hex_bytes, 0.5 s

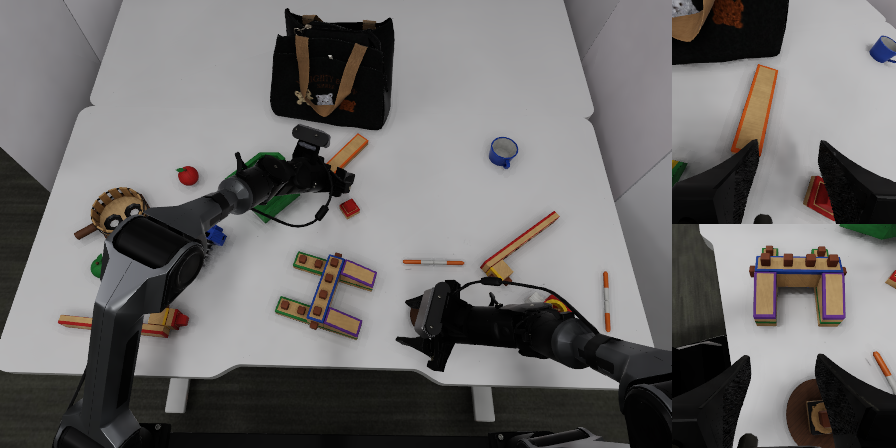R 126 774 199, -67 71 22, 30 -1 95, 59. L 6 797 510, 56 68 48, 79 -27 -54, 54. Camera 848, 0 90 45, 100 0 0

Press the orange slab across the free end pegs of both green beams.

80080080080080080069783174587F87A8539C6736
